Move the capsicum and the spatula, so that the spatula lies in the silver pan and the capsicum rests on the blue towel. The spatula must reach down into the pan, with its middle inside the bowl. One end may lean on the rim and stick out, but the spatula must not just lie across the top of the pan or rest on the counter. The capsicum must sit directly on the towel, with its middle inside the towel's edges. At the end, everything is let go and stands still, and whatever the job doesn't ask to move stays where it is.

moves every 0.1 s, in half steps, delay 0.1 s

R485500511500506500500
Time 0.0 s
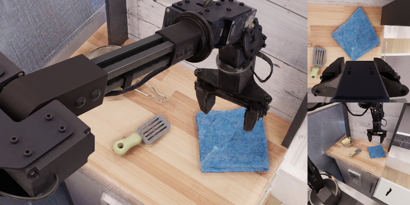C556 R527625326510599494417512554052

R463502530502510504500
R446504543502512504500
R433504552502514504500
R431502553503512506500
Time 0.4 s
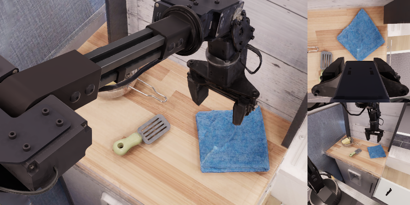C556 R523625331510599495423511563052

R430504551501512506500
R428508551501516506500
R426508551503516506500
R429510553503514508500
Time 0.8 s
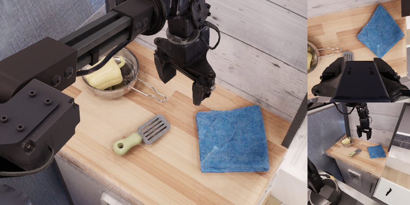C556 R511625339508600496431509572052

R427512553503516508500
R428512551501516506500
R428514551501514506500
R426516551503514506500
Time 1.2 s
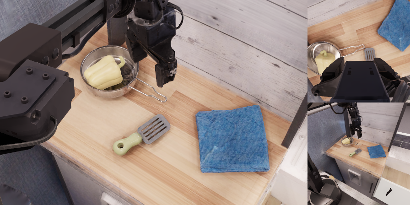C556 R500627348505600498442505581052

R430518547503514506500
R449512533500506504500
R458514526500506504500
R460518526500510504500
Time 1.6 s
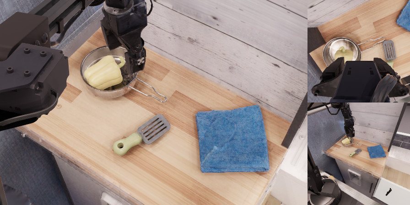C556 R491629355503600498449503586052

R460520524500508504500
R462518524502504504500
R468512521502504504500
R473510517
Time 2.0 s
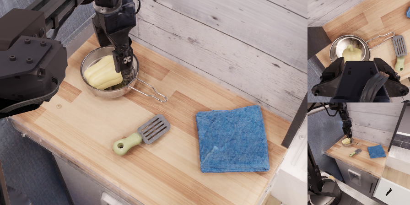C556 R486632359503600499454502589052

R479512512
R481516508502502502500
R483518508502504502500
R484520505
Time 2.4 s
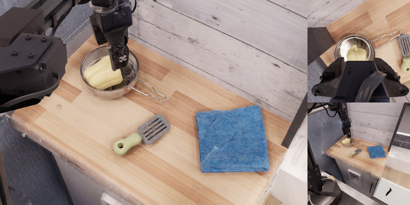C556 R485633361503600501456500590052

R482518504498502504500
R484512501
R484508501
R484508501
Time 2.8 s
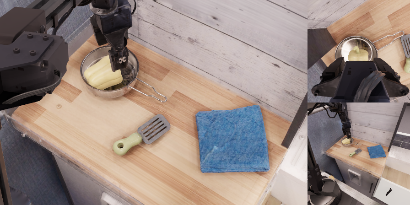C556 R485634361503600502457500590052

R484506503
R484506501
R484508501
R484506501
R484506503
R484506501
R484506501
R484506501
R484506503
R484506503
R482506502
R480516502
R478524502
R478540500
R480550498
R482550498
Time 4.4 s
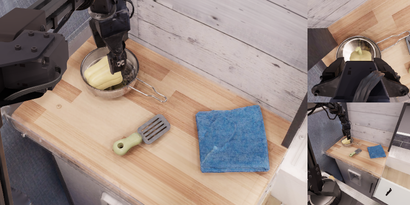C556 R484638362503600503457498590052

R484544497
R484534496496500504494
R484524497498500504494
R484516497498500502488
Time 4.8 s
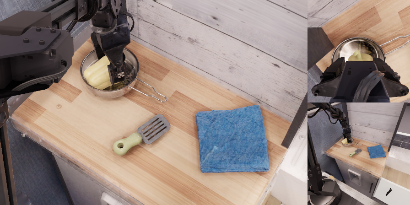C556 R484644362502600502457499590048

R486510497498500502488
R484510497496500502488
R484510497496500502488
R486500503498500502489
